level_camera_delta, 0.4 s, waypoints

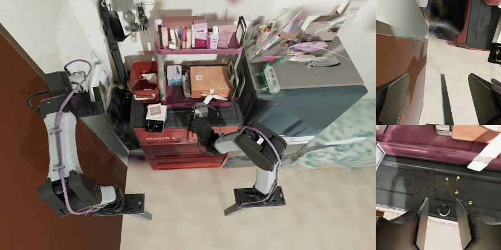R 42 880 502, -22 33 92, 97 2 23, 39. L -378 689 430, -9 78 62, 99 0 15, 86. Camera 923, 1 88 47, 100 -1 0

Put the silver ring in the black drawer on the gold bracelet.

R503516495497500497499 L500500500500500500501
